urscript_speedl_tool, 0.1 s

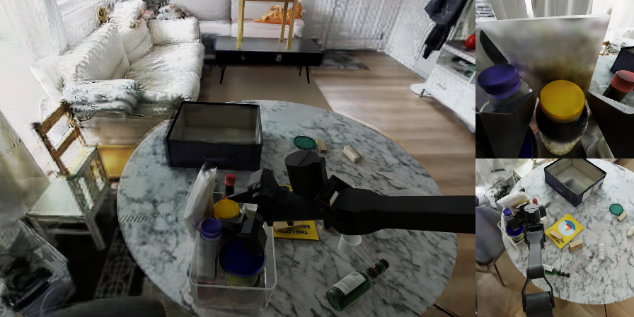R 0 447 385, -89 38 23, 25 0 97, 64. Camera 608, 3 62 78, 100 -4 0

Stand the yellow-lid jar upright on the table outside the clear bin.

speedl(in_tool([0.000, 0.000, 0.000, 0.00, 0.00, 0.00]), a=5)
rq_move(66)
